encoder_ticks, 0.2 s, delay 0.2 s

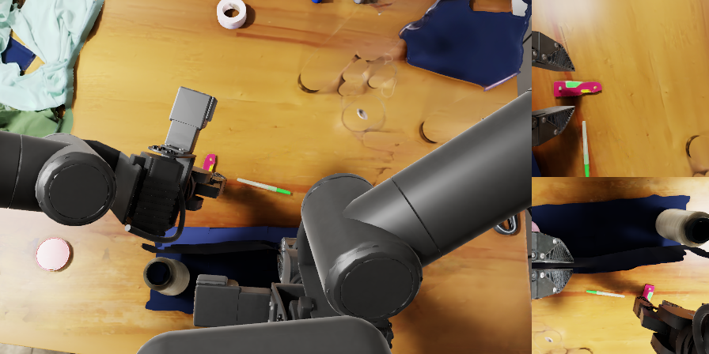R joints -111 -25 107 -147 -143 49 -71, 227 -42 149, 37 11 -92, 93 -8 36, 9. L joints 69 139 46 -133 140 4 54, 356 93 56, 33 -11 -94, -32 -95 0, 46. Camera 149 0 845, 25 -2 -97, 0 -100 2
788,1759,3270,380,424,2607,1241,9,2831,3632,2568,534,3637,2093,2662,46

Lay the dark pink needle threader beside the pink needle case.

788,1759,3270,380,424,2607,1241,0,2863,3654,2559,570,3616,2081,2644,46
